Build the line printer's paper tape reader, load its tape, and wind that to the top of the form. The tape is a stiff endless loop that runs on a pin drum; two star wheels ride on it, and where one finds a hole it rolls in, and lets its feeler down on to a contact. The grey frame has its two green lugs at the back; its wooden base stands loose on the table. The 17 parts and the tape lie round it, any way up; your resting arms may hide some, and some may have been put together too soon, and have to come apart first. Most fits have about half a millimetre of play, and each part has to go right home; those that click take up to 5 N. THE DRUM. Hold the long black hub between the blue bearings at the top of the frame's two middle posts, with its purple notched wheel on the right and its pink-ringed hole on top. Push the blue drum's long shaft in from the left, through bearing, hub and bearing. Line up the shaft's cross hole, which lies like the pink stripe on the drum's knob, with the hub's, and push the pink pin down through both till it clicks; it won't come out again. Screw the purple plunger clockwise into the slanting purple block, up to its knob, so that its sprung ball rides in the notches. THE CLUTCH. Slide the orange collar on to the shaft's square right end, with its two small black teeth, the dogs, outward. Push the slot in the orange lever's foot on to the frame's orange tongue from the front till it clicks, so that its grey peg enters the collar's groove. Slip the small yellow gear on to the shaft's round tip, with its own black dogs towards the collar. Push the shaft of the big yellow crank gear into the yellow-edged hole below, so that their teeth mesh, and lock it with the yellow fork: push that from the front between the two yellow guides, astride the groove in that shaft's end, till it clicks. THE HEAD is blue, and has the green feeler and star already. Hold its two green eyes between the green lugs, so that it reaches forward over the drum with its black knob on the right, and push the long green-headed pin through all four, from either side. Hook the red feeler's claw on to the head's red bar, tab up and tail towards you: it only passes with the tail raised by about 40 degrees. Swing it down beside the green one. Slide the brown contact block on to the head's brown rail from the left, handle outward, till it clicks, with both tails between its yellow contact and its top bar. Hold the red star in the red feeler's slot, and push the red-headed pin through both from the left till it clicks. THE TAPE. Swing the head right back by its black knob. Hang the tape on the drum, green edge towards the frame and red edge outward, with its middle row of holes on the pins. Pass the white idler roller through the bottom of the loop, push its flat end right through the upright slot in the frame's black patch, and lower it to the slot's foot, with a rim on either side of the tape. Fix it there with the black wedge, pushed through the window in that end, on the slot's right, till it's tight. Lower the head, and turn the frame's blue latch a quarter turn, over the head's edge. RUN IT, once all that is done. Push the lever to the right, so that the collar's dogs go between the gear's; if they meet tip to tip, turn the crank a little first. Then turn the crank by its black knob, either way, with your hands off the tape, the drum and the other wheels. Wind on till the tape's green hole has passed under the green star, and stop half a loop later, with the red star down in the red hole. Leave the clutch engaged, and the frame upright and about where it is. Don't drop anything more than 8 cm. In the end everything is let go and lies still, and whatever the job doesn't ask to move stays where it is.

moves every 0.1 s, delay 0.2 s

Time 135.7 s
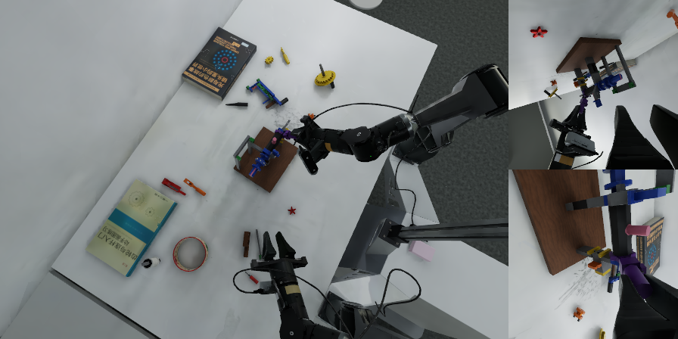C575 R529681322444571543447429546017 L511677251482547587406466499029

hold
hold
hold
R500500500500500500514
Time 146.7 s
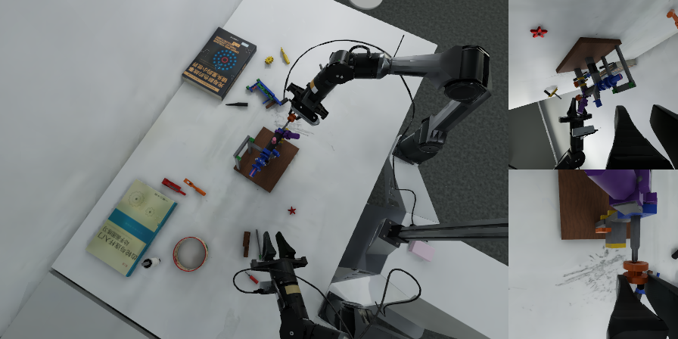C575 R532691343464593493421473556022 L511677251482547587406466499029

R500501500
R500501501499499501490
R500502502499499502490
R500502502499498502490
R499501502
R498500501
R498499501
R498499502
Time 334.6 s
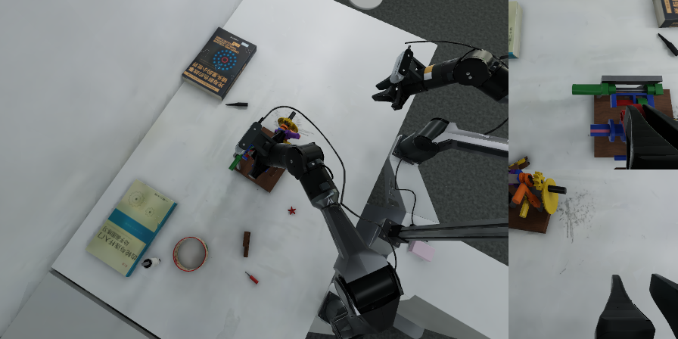C575 R590672352448582523542501591033 L499675307453582533557500582010

L498504495
L498506495
L498506495
L498505495
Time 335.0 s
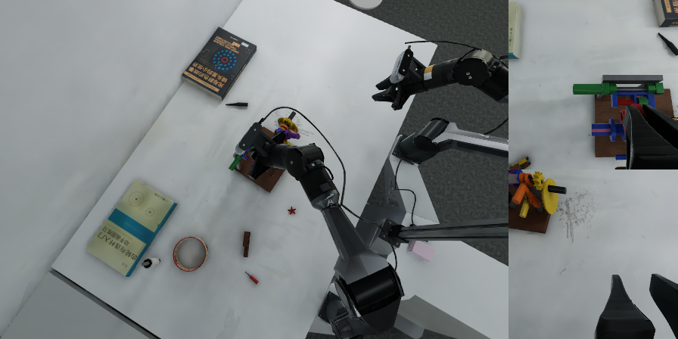C575 R590672352448582523542501591033 L499675307453582533557499582010

L498505495
L498505495
L499505497
L500504499
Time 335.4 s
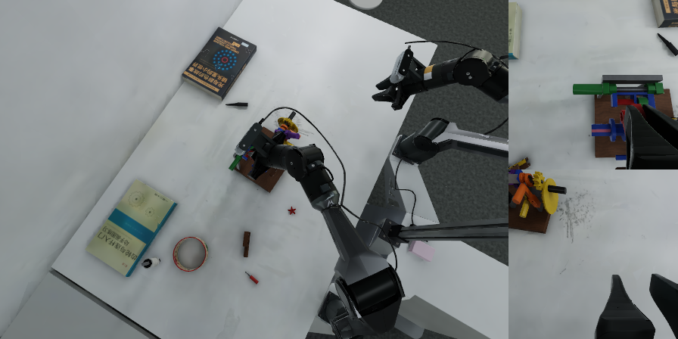C575 R590672352448582523542501591033 L499675307453581534557499582010

L500503501
L501503503
L501503503
L502503503
L502503503
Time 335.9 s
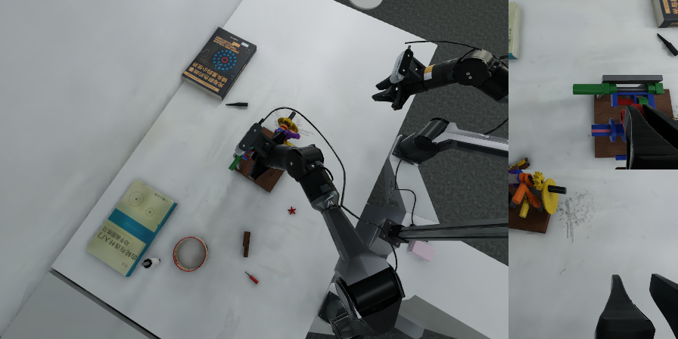C575 R590672352448582523542501591033 L499675307453582534557499582010

L502503503
L502503503
L501503502
L501503502
L501502502
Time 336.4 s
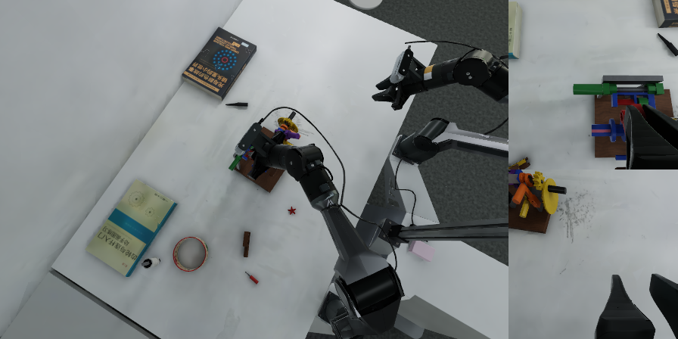C575 R590672352448582523542501591033 L499675307453582533557499582010

L501502502
L501502501
L501499502
L500495502
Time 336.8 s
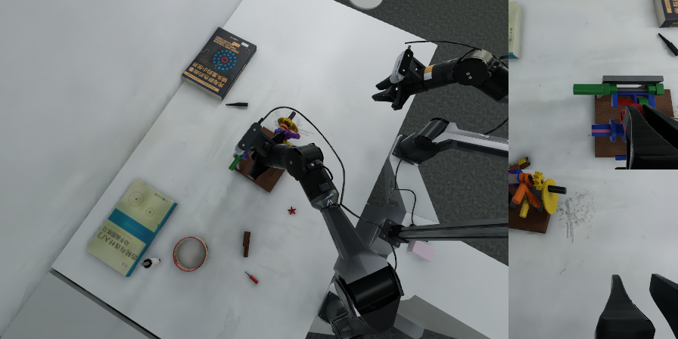C575 R590672352448582523542501591033 L499675307453582533557499582010

L500493501
L500493500
L499493498
L499493496
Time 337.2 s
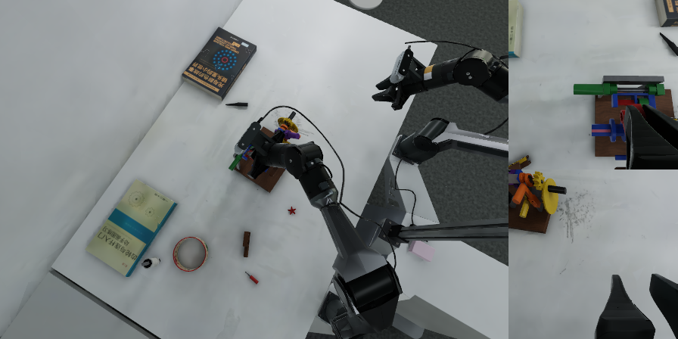C575 R590672352448582523542501591033 L499675307453582532556500583010

L499494496
L499495496
L499494497
L499494497
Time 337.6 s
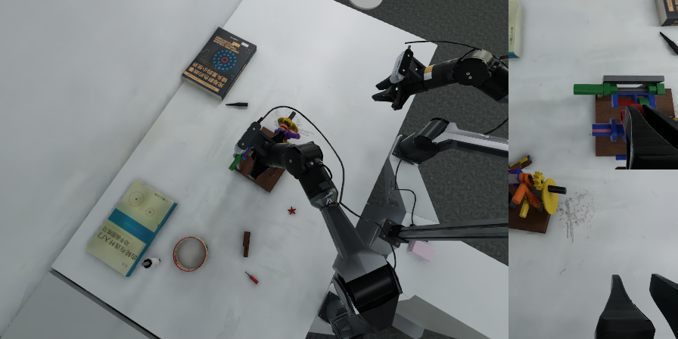C575 R590672352448582523542501591033 L499675307453583532556500583010

L499494497
L499494497
L499495498
L499491502503501502492
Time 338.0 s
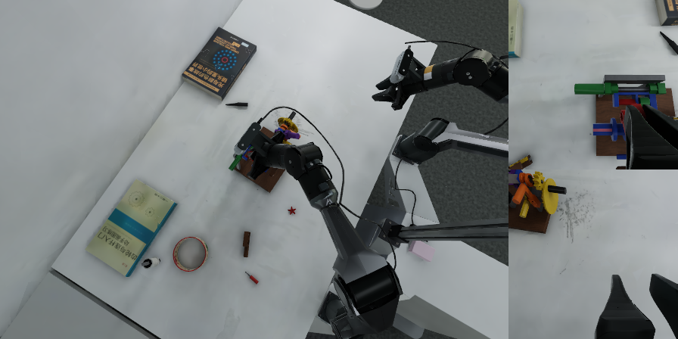C575 R590672352448582523542501591033 L499677305455584529556502583010

L499488505504501502492
L499488505504501502492
L499490505503501502492
L499492505503501502492
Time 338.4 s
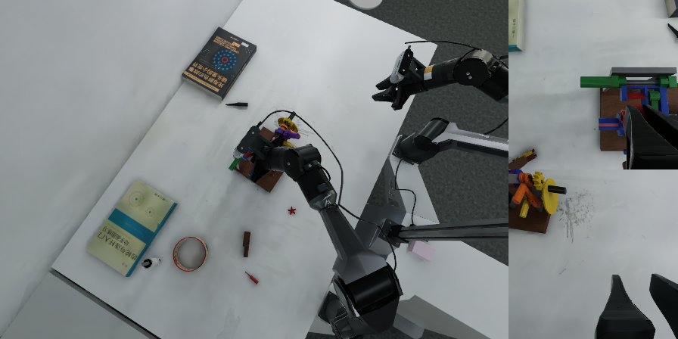C575 R590672352448582523542501591033 L499677304455584529556501583010

L500494503
L500497502
hold
hold
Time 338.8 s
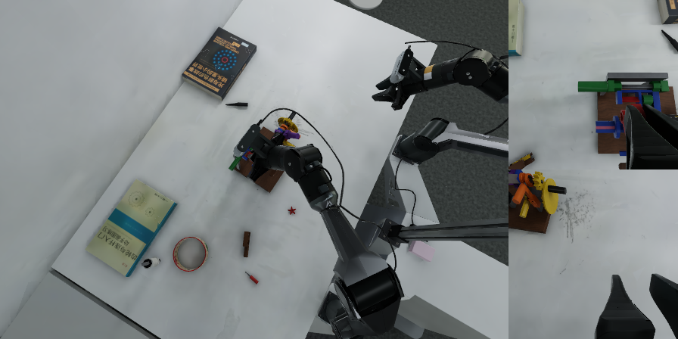C575 R590672352448582523542501591033 L498675305454583532557499582010

hold
L499502500
L499503500
L499504500
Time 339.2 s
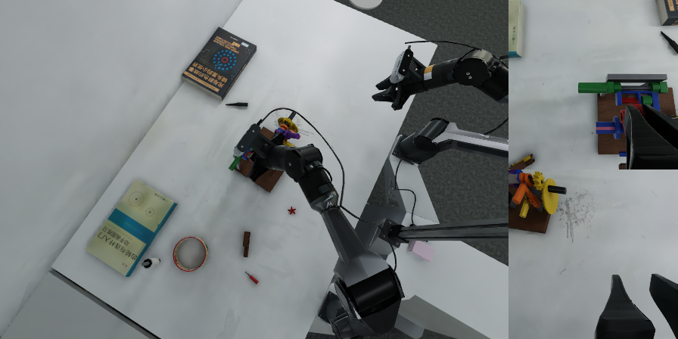C575 R590672352448582523542501591033 L498674305454583532557500582010

L499506500
L500507499
L500508499
L500507499
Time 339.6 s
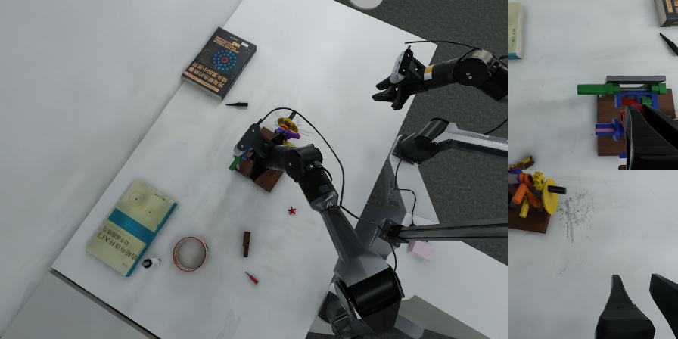C575 R590672352448582523542501591033 L498675306453582533557500582010

L500505499
L500505499
L500505499
L500504499
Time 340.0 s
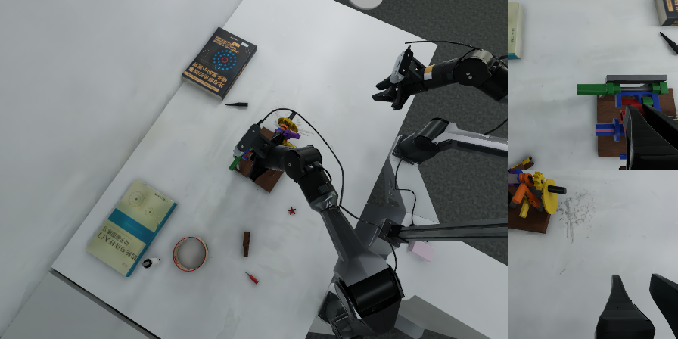C575 R590672352448582523542501591033 L498675306453582533557500582010

L500503500
L500503500
L500502500
L500502500
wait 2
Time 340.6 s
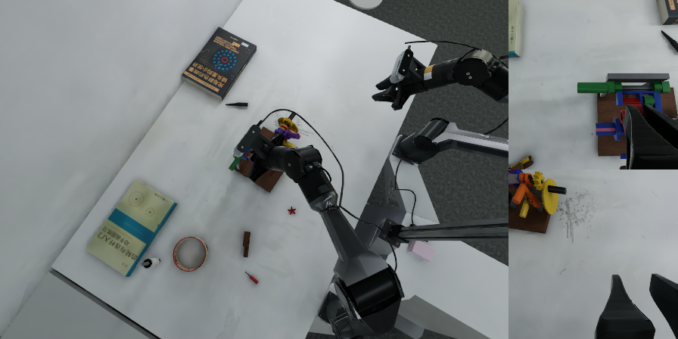C575 R590672352448582523542501591033 L498676306454582532557500582010

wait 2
L501501501
L501501502
L501501503
L502500504
L501498504
L501497503
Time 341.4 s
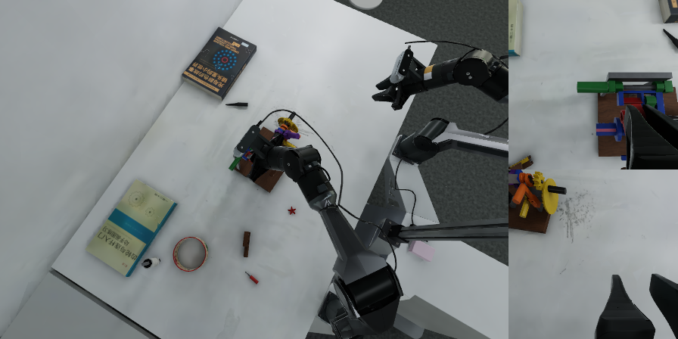C575 R590672352448582523542501591033 L498677306454583531556500583010

L502496503
L502496502
L502496502
L502497502
L502498501
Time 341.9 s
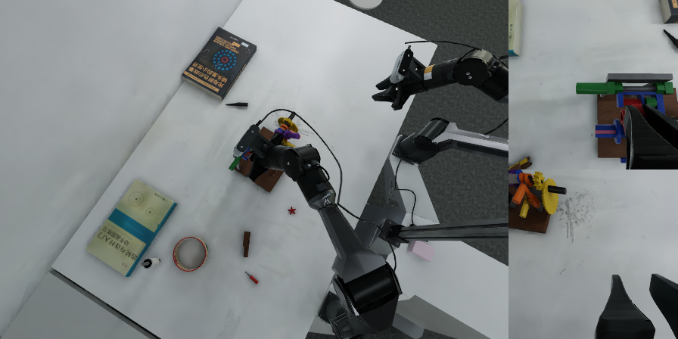C575 R590672352448582523542501591033 L498677306453583532557500583010

L502499500
hold
hold
hold
hold
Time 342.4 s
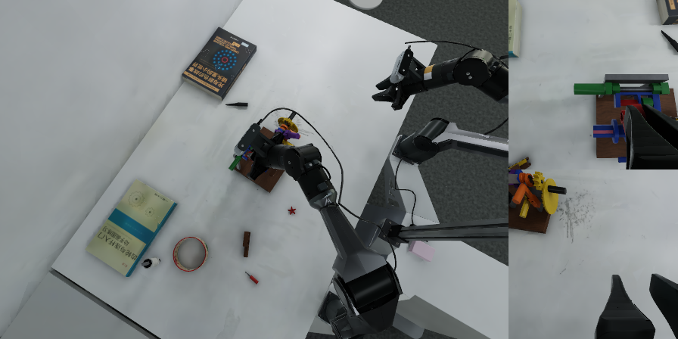C575 R590672352448582523542501591033 L498677307453582532557500582010

hold
L500498501
L499497502
L498497502
L497499502
L496500503
L496500503
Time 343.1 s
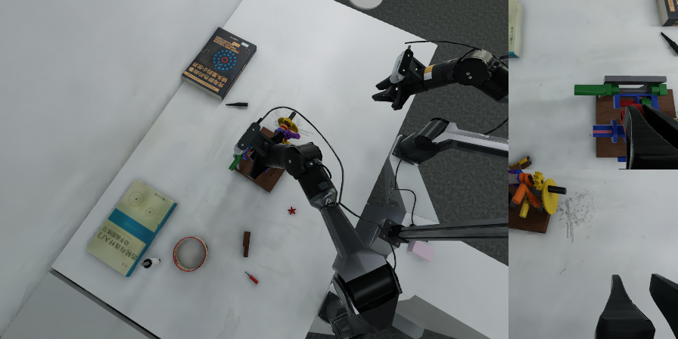C575 R590672352448582523542501591033 L498676307453582532556500583010

L496500503
L496500502
L497501501
L498502501
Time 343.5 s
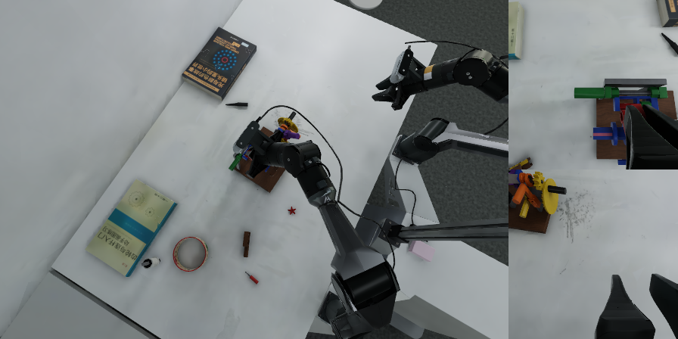C575 R590672352448582523542501591033 L497675308453582531556501583010

L498503501
L498505501
L499506501
L499507501
L499507502
L499506501
L499506502
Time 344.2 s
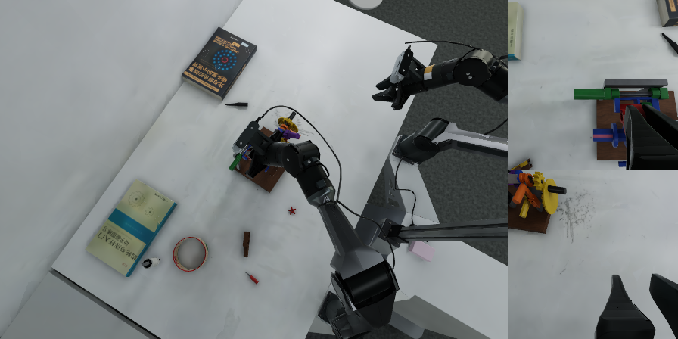C575 R590672352448582523542501591033 L497676308453582531557501582010

L498507502
L497507503
L496508504
L496508504
L495508505
L494508506
L493508506
L492508506
L492508507
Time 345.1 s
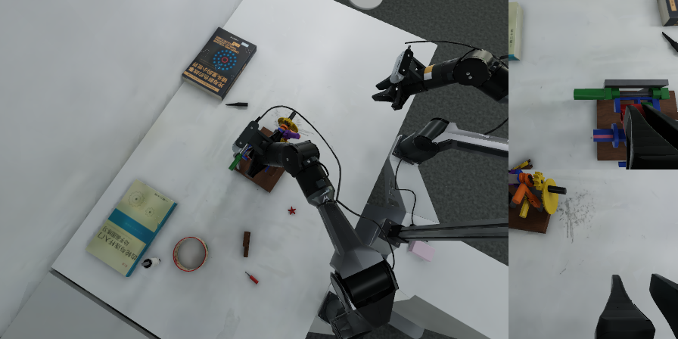C575 R590672352448582523542501591033 L497676308453583531557501582010

L493507506
L493506506
L493505506
L493505506
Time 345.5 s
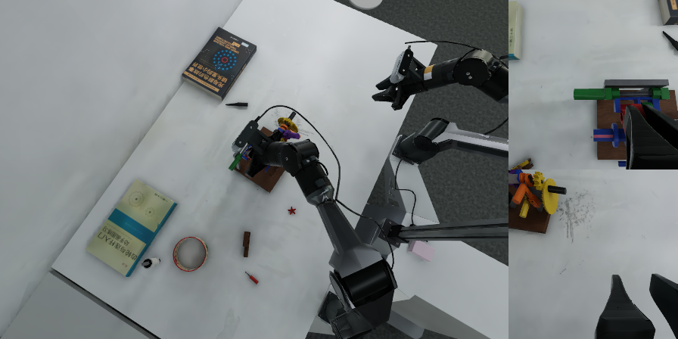C575 R590672352448582523542501591033 L497676308454583531557501582010

L493505506
L493505506
L493505506
L493505506
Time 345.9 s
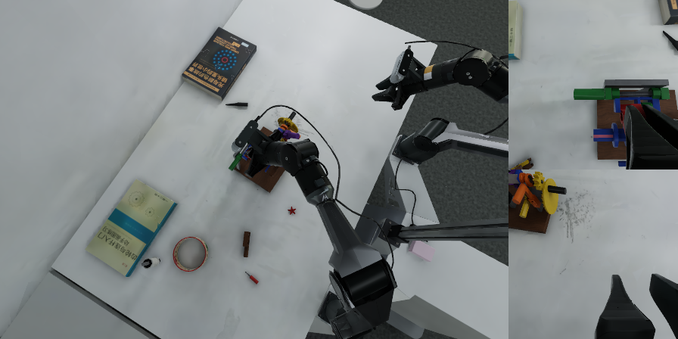C575 R590672352448582523542501591033 L497676308454583530557502582010

L493505506
L493505506
L493505506
L493505506
L497502503501500500492
L501500500
L503499498
L504499497500500500492
L504497495
L506493495
L506492495
L505492495
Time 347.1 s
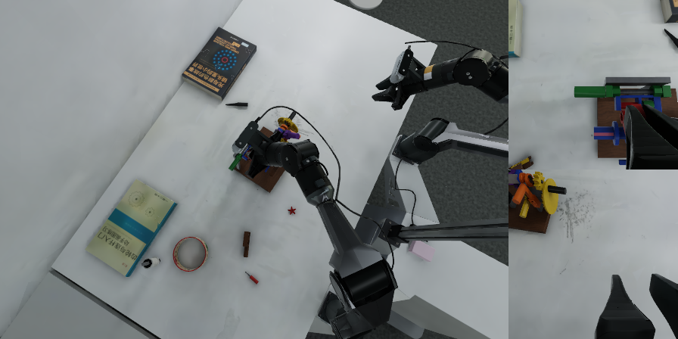C575 R590672352448582523542501591033 L498676307454583530557501582010

L504495496
L502496498
L501497498
L500497497
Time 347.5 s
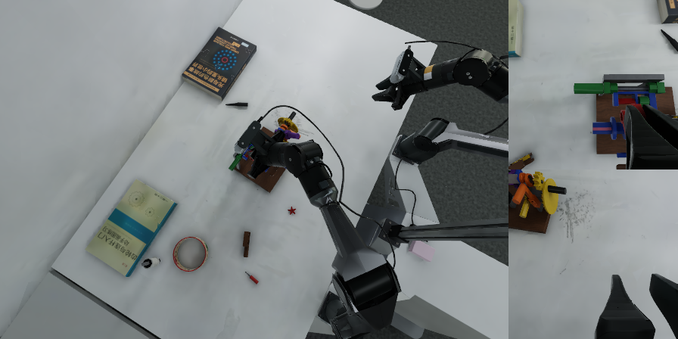C575 R590672352448582523542501591033 L499675307454583530557501582010

L500497498
L500497498
L500497498
L500497499
hold
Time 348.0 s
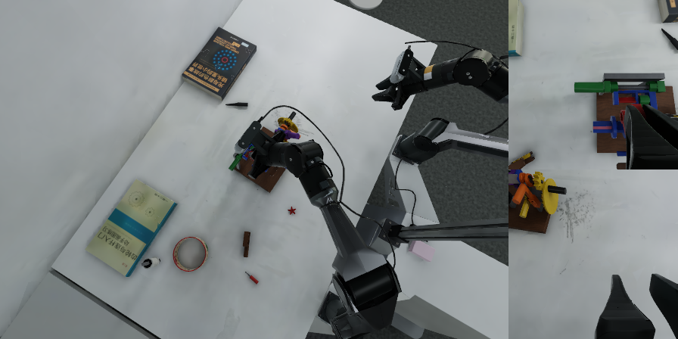C575 R590672352448582523542501591033 L499674306454583530557501582010

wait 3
L499501499501500500492
L498501498502500501492
L497503499
L496504501
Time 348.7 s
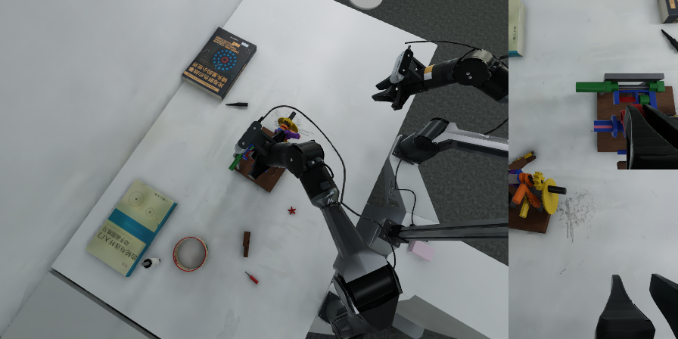C575 R590672352448582523542501591033 L499674305454583530556502583010

L496504502
L496504502
L497503502
L497502502
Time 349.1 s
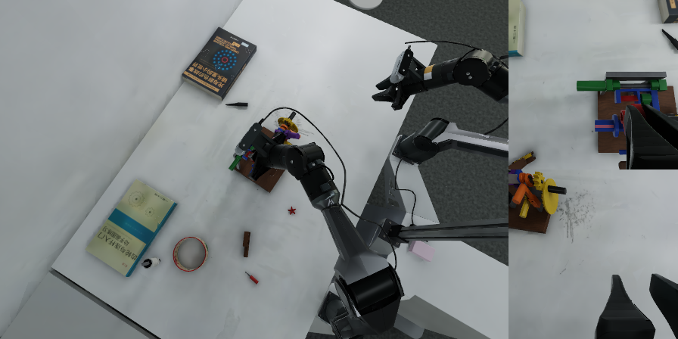C575 R590672352448582523542501591033 L499675306453583531557501582010

L497502501
L497502501
L497502501
L497502501
L498502501
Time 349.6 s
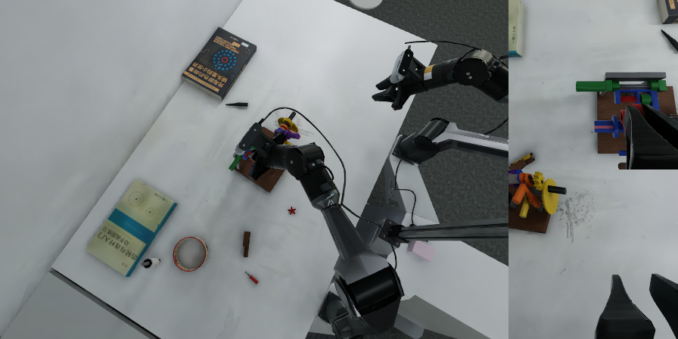C575 R590672352448582523542501591033 L499675306453583532557501582010

L499502500
L499502500
hold
hold
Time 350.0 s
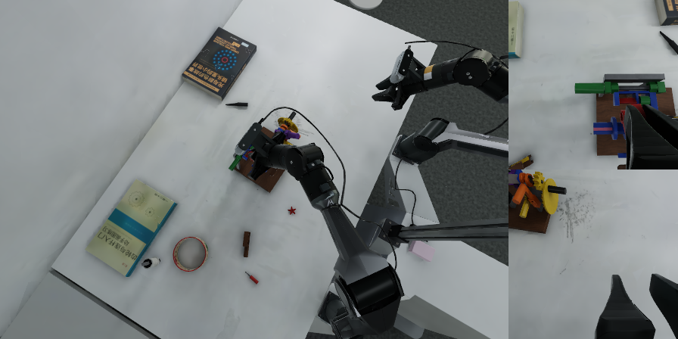C575 R590672352448582523542501591033 L499675306453582532557501582010

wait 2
L499502501
L498502501
L498501502
L499500503
L499498504
L499497504
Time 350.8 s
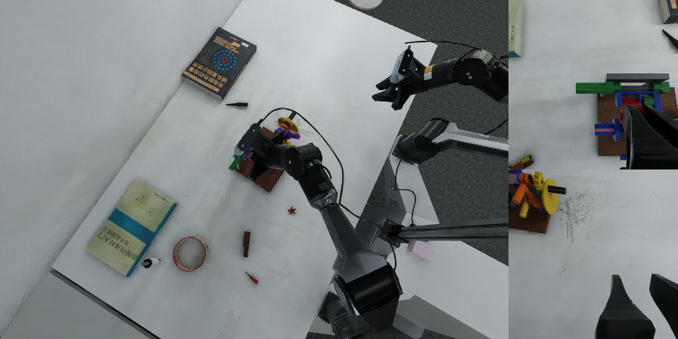C575 R590672352448582523542501591033 L498676306453583531557501582010

L498497503
L498497502
L498498502
L499498501
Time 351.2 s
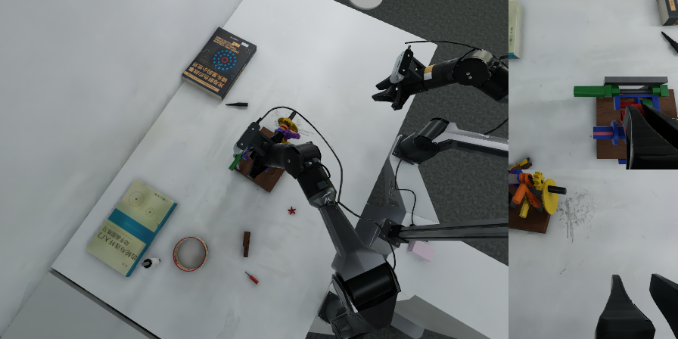C575 R590672352448582523542501591033 L497676307453582532556501583010

L500498501
L501498500
L501498500
hold
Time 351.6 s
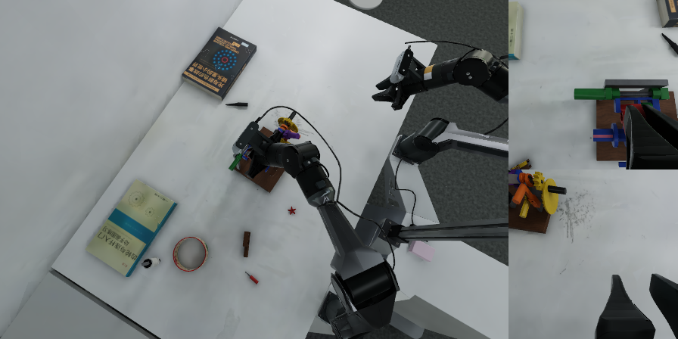C575 R590672352448582523542501591033 L497676308453582532556500583010

hold
hold
hold
hold
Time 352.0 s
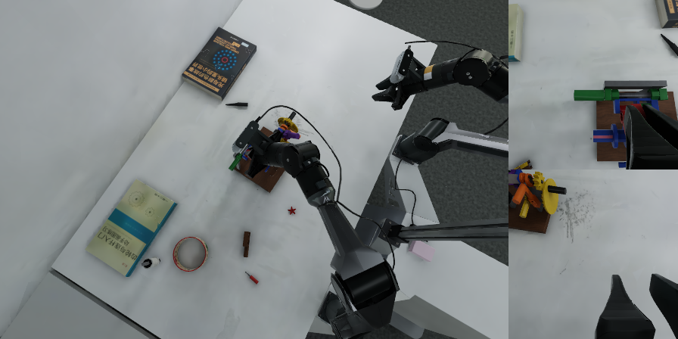C575 R590672352448582523542501591033 L497676308453582532557501582010

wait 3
L499500501500499500492
L499500501500498499492
L499501501
L499503500
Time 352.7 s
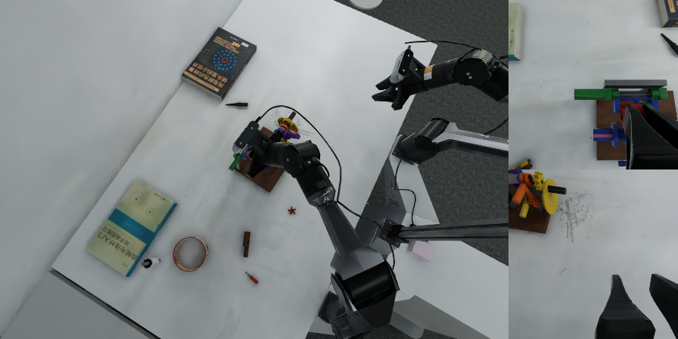C575 R590672352448582523542501591033 L497675308453582532556501583010

L499504500
L498504501
L498505501
L497506501
L497506502
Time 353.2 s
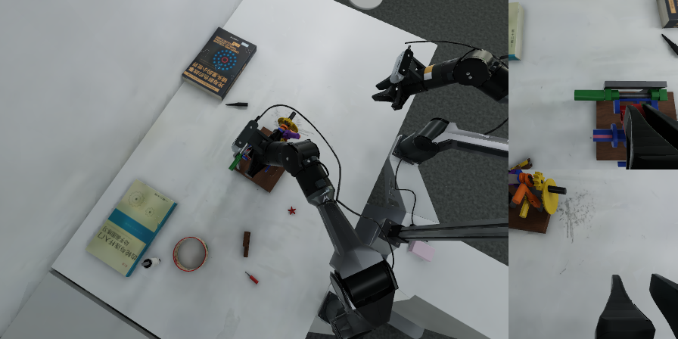C575 R590672352448582523542501591033 L497676308453583531556501583010

L497505502
L496506503
L496506503
L495507503
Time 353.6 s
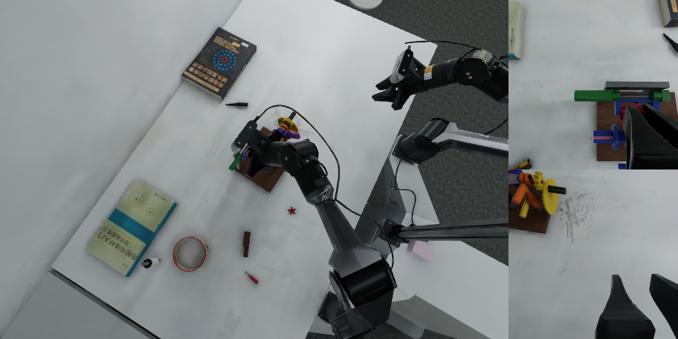C575 R590672352448582523542501591033 L496676308453583531556501583010

L496507503
L496506503
L497505503
L498504502
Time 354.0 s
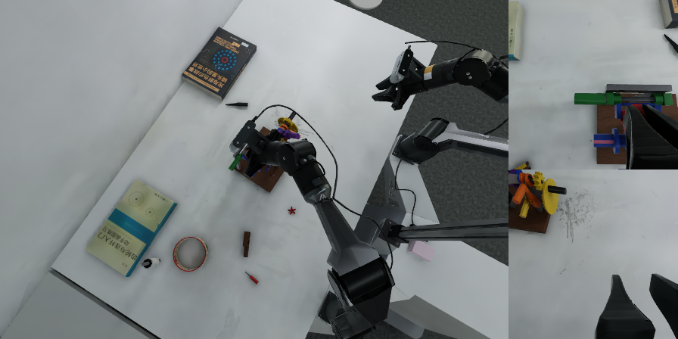C575 R590672352448582523542501591033 L495677309453583531555501583010

L499503501
L499502501
L499503501
L499502501
L499502501
L499502501
L499502501
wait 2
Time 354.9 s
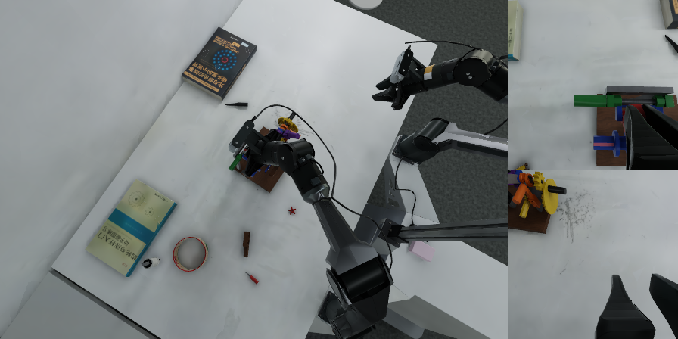C575 R590672352448582523542501591033 L495678309453583531555500583010

hold
hold
hold
L501500500502500503492
L501501500504500506492
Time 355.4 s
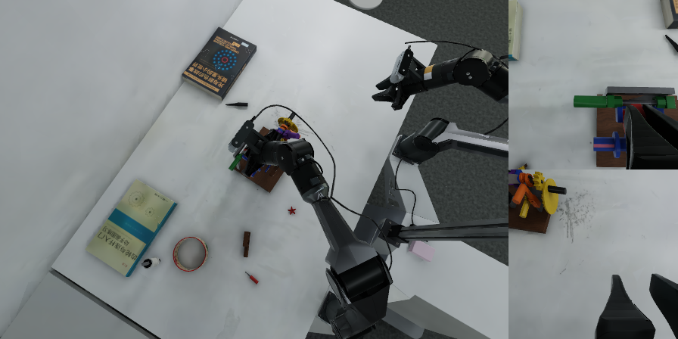C575 R590672352448582523542501591033 L495678309453583531555500583010

L502501499506500509492
L501500498507500511492
L501501498507500511492
L501501498506500511492
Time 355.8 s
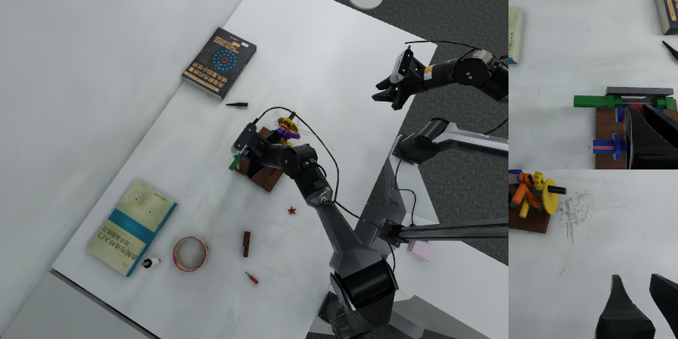C575 R590672352448582523542501591033 L495678309446576536555499584010

L501501498506500511492
L502502498506500511492
L502502498506500511492
L502502498506500511492
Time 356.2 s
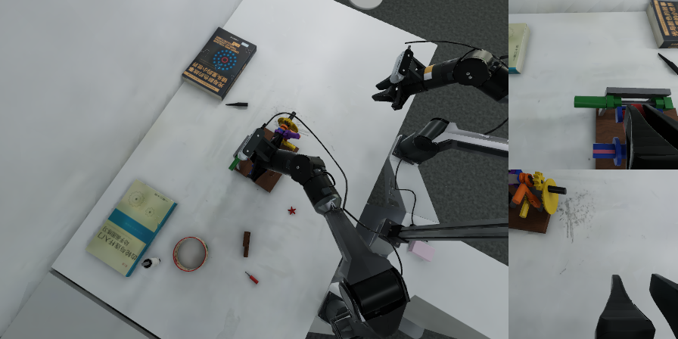C575 R590672352448582523542501591033 L496678308438566542555499584010

L501502498506500511492
L501502497506500511492
L502503498505500510492
L501502498505500508492
